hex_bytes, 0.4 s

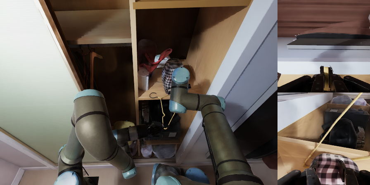R 241 636 605, 21 84 49, -97 26 -3, 43. L 141 701 394, 98 0 21, 0 100 0, 9. Camera 1962, -2 73 69, 100 2 0

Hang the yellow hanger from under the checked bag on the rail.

80080080080080080080EA207FD58A815930800FF8
